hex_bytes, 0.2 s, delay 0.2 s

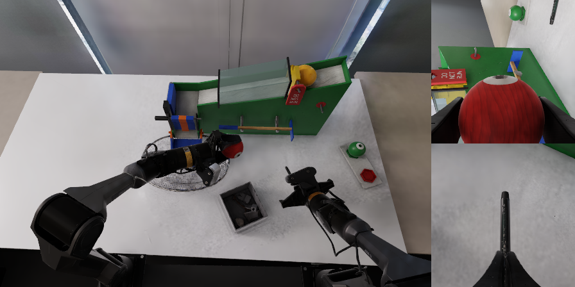R 243 802 257, -10 79 60, 92 -15 35, 3. L 34 663 329, 90 27 34, -23 96 -17, 65. Camera 875, -2 89 46, 100 2 0

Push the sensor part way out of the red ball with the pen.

7848BD84378E7C4971FFF800800800800800800764
